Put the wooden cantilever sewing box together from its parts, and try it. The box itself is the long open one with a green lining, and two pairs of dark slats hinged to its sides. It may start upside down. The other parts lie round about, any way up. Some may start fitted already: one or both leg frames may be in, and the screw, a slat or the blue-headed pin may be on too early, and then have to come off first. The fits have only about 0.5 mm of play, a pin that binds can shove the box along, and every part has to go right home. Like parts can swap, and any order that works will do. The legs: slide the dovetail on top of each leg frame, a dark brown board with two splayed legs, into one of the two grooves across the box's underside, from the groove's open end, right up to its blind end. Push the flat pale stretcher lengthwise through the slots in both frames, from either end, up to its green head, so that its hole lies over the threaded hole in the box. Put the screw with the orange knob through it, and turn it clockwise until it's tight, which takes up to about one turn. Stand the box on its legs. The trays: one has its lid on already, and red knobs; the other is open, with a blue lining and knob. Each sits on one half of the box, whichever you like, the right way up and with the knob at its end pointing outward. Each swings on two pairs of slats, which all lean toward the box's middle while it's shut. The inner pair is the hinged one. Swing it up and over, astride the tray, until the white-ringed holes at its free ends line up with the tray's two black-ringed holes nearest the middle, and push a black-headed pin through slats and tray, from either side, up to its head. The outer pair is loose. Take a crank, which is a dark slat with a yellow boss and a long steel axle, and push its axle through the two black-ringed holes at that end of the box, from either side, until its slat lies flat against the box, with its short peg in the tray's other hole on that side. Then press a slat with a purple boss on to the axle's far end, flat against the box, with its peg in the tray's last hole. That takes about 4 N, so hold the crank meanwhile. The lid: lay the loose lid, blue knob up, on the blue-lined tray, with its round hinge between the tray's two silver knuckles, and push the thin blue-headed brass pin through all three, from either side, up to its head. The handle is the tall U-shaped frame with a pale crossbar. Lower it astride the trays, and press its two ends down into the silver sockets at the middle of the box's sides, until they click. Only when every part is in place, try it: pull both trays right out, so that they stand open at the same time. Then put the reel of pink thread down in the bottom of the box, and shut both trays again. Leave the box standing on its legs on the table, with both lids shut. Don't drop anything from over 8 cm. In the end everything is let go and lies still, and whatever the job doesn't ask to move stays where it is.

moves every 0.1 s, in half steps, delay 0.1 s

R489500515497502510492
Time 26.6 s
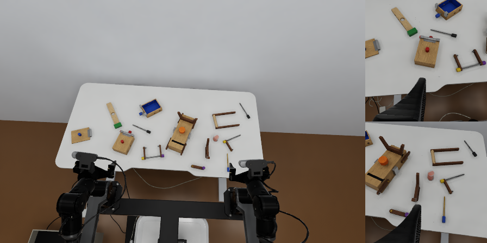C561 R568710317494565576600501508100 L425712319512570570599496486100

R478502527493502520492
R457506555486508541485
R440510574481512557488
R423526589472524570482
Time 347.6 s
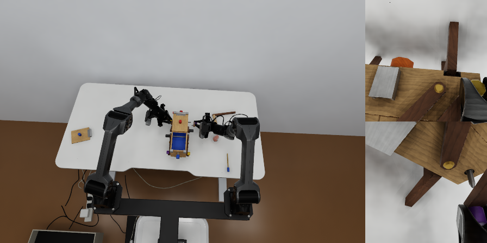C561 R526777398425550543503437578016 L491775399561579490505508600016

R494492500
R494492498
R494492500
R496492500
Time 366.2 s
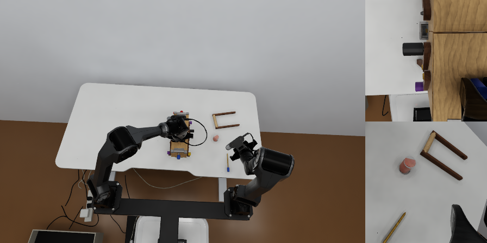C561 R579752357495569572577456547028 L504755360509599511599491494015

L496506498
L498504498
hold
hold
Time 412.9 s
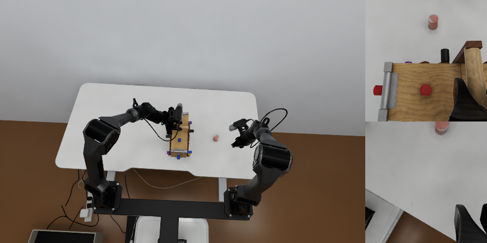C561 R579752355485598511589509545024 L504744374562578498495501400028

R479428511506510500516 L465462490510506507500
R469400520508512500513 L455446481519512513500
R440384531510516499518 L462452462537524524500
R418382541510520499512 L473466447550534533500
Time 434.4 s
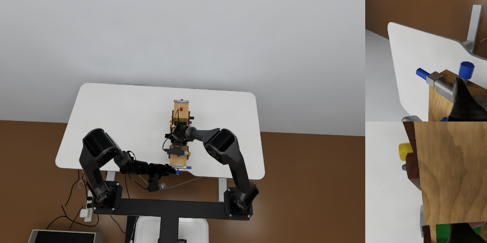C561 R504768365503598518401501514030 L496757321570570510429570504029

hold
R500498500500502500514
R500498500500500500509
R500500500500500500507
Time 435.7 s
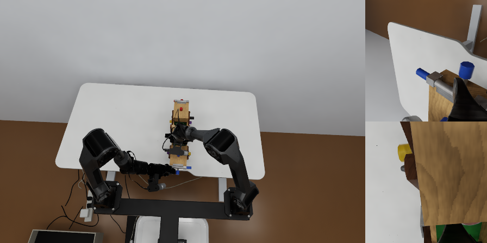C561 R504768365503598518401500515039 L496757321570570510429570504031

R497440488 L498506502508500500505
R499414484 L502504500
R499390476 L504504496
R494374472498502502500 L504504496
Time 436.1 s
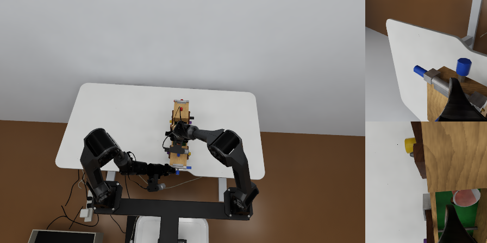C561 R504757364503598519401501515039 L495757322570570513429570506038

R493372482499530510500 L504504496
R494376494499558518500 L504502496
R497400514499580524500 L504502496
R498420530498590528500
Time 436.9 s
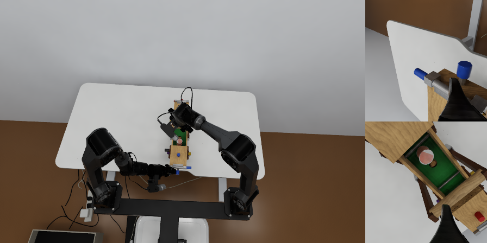C561 R503730372497598522435482574050 L495758321570570512429570506038

R502488568498596530516
R502490570498596530511
R502494570500596530516
R502498572500596530511
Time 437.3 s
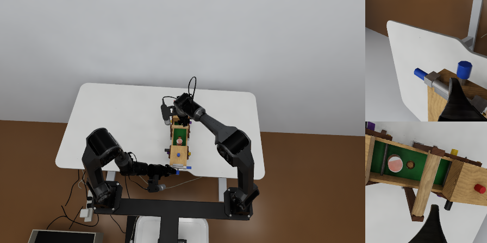C561 R505728384495597525484475596070 L495758321570570512429570506038

R500504570500596530516
R502510570498594530511
R502518568498594530516
R502524566500594530512
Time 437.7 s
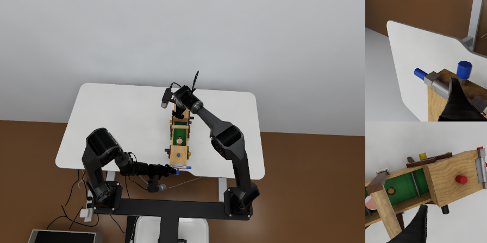C561 R505731398495595529544476586093 L495758321570570512429570506038

R501534560500596530506
R499542554500596530500
R501550546500596528500
R502556540502594528500
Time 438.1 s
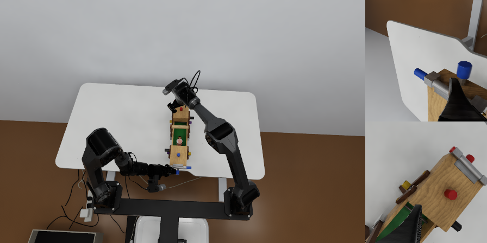C561 R505737406496595532581485556099 L495758321570570512429570506038

R504554528501586524500
R503550524503580524500
R499536520505562520500
R497524518505548516500
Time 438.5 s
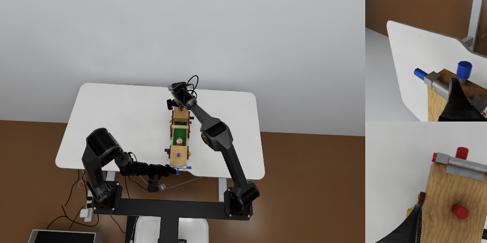C561 R506748409501595532599495512099 L495758321570570512429570506038

R497508514505526510500
R497496512504512506500
R499490510504504504500
R499488510
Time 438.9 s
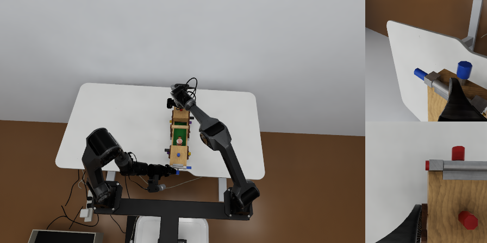C561 R506751410502595532600499496099 L495758321570570512429570506038

R498490508
R496490508
R496490506
R498492506
R500494504
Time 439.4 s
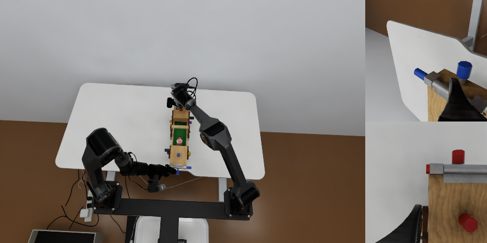C561 R505751411501594533600500496099 L495758321570570512429570506038

R500496502
hold
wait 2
R500510504 L508508502
R501522510 L518516503
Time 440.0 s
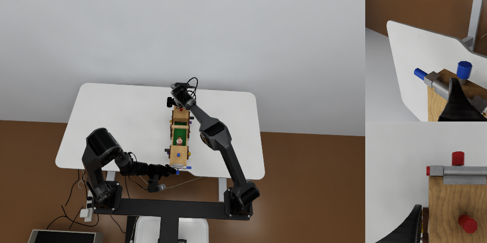C561 R505750411501594534600500496099 L495758321570570512429570506038

R501540516502500498500 L530528506
R503556520 L545530511
R503558518 L547526515
R503552516 L543522516504498496500
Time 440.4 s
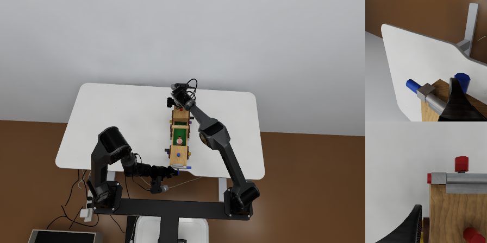C561 R505755414501594535600500496099 L499764320569572511427569505038

R503532510 L529510512
R500516504 L517502509
R500508500 L510496507
R500506500 L510496505
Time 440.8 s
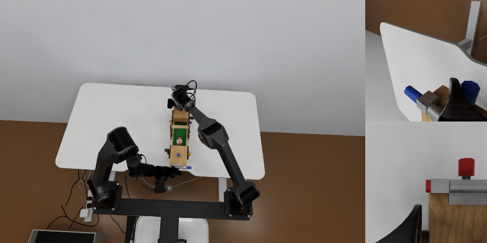C561 R506760416502594535600500495099 L502766321569571512428569505038

R500506500 L510496505
R500506498 L510494505
R500506498 L508496506
R500506498 L504496504
R500506498
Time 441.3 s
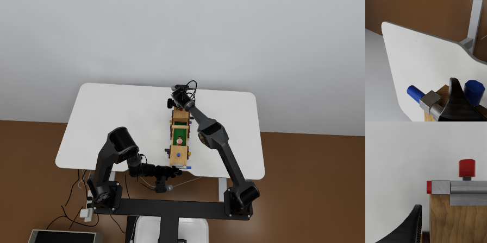C561 R506760416502594535600500495099 L503766322570571513428570506038

hold
hold
hold
hold
R500498500500500500460 L500500500500500500462
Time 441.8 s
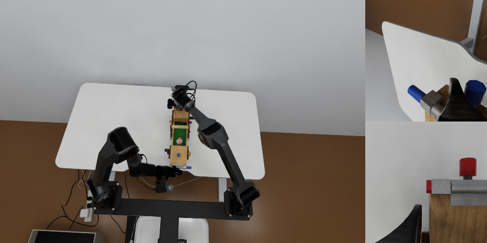C561 R506761416502594534600500495099 L503766322570571513428570506038

R500500500500500500460 L500500500500500500462
R500500500500500500460 L500500500500500500477
R498500498500500500460 L496502500500500502485
R498498498500500500460 L496502500500500502485
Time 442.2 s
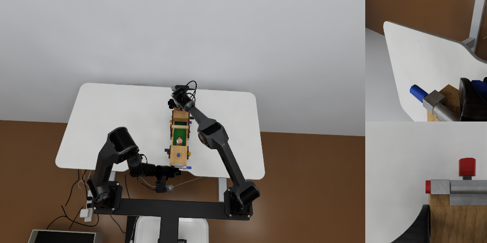C561 R506761416502594534600500495084 L503766322570570513429570506017

R500498500500500500460 L498502500500500502485
hold
L496502500
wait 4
R500496494 L498498506
R499492490 L499494510
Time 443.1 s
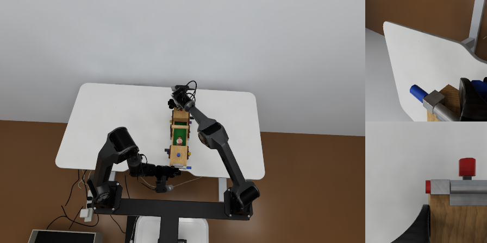C561 R506761416502594534600500495084 L503766322570570512429570506017

R501488482 L499490516
R501484474 L501486526
R498484466 L504482534
R498484460 L506480542
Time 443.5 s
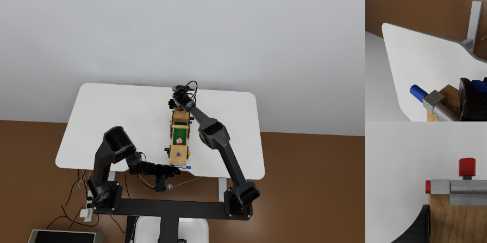C561 R506759414501594535600501494084 L503764323569571510428569506017

R495488456 L507482548
R495492454 L507486550
R495496454 L507492552
R495500454 L507498554
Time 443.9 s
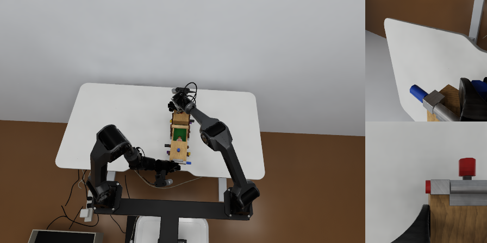C561 R506757408502594535600500494084 L503762328570571511429570506017

R497506456 L507504548
R498508458 L504506542
R498512460 L504510536
R498516464 L504514536
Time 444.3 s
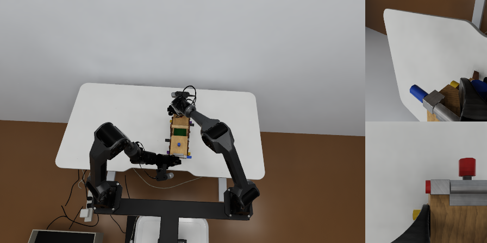C561 R506757402502593536600500495084 L504762335570570512429570505017

R498516468 L504516532
R498516470 L504516528
R501518474 L503516522
R501518476 L503514516
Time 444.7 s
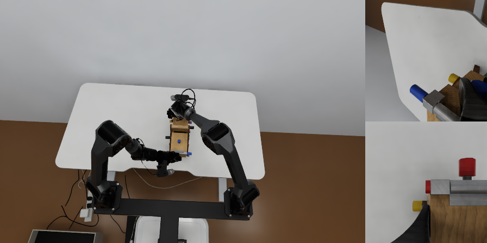C561 R505759399502593536600500495084 L504764340570570512429570505017

R501518478 L503514512
R499516480 L503512510
R501514484 L502510506
R501510490 L502506502
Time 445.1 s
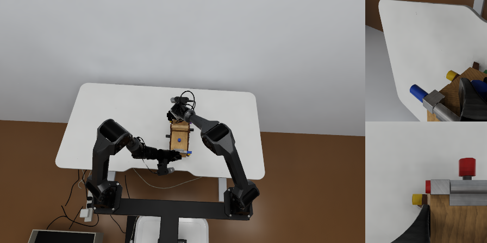C561 R505760397502594535600500495084 L504765341570571513429570505017

R502506494 L502506502
R502506494 L502506502
R502506494 L502506502
R502506494 L502506502
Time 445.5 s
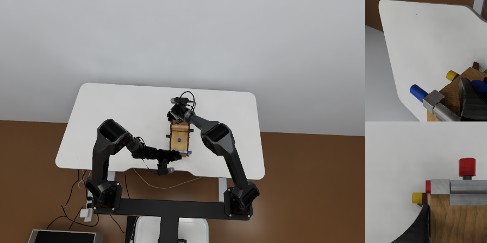C561 R505760396502594535600500495084 L504765341570570513429570506017

R500506494 L502506502
R502506496 L502506502
R502506496 L502506502
R502506496 L502504502
R502504496 L502506502
R502504496 L502506502
R502504496 L502506502
R502504496 L502506502
R502504496 L502506502
R500504498 L502504502
R500504498 L502504502
R500504498 L502506502
L502506502
R500502498498500500514 L500502500500500500514
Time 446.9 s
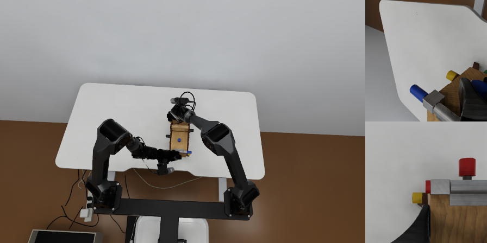C561 R505760396502593536600500495084 L504765341570570512429570506017

R500502498498500500514 L498500500500500500514
R500502498498500500512 L500500500500500500511
R498494504
R496488506 L502498498
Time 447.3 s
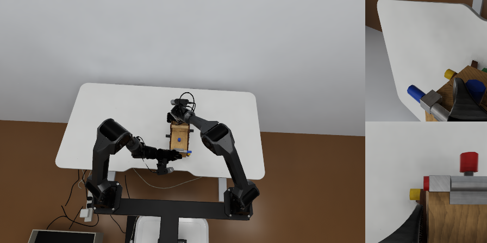C561 R506762395503594534600499495096 L503765342569571513428569507029

R496488508 L504496496
R496488508 L504496496
R496488508 L502496496
R496490506 L502496498
R498492504 L502496498
R500494502 L502498498
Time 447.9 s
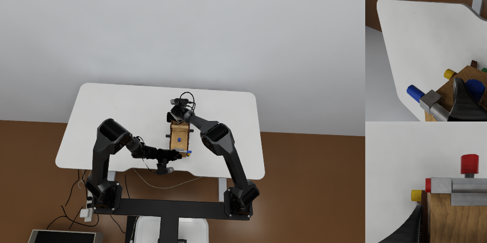C561 R505762395502594534600499495096 L503766342569571513428569506029

R500496502 L502498498
L502498498
L502498498
hold
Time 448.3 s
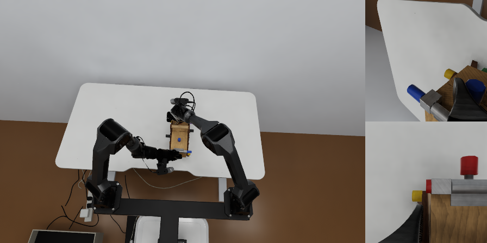C561 R505761396502594535600500495096 L503765342570571513428569506029

hold
hold
R500486496 L490490495
R499474490 L482480493
R503446480 L461456490498496498500
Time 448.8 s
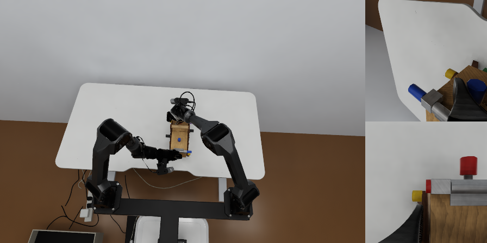C561 R505759396502594535600500495096 L503764342570570513429570506029

R506428470500502500500 L445438489498494498500
R535412454496512500500 L428412500496470496500
R563402446492522500500 L418392509492450496500
R600422434488532501500 L395400526488430495500
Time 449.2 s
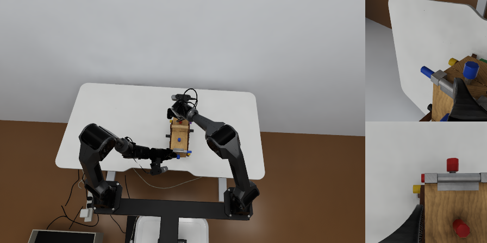C561 R508744391502594535600501491096 L494749340571567520432573497029

R626446429486536501500 L374416539486420495500
R646476426484540499500 L352448544486416495507
R652492423486540501500 L342468547486416495507
R650502421486540501500 L336488547486418495511
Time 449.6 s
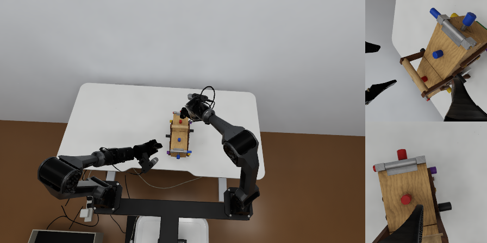C561 R530734380508596528596501471096 L473737347560566546445575463036

R648506423486540503500 L337498549486418493508
R644514428488538503500 L338508547486420493511
R642520428490538503500 L344508545487420491507
R638538430490536503500 L348520543489422491500
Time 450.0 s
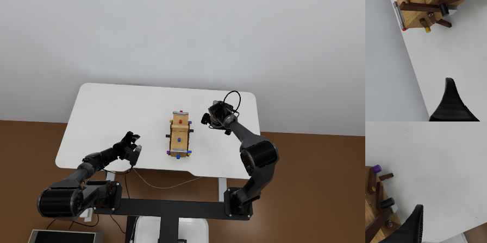C561 R552734369512597520588499452096 L449737354539568562468573440048

R634550432490534503500 L348532545489420491500
R611572444490532505500 L370550539491426490500
R588584455492528504500 L386568535492432492500
R555580473494522502500 L415570523492444496500
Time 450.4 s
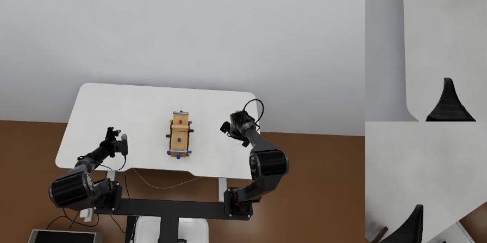C561 R573741358514598512576497435096 L427742360516570570502570429050

R533574482494516502500 L439560516494456500500
R516550491496510502500 L466534508498474502500
R510530493498506500500 L482516503500488502500
R504518494 L492506500
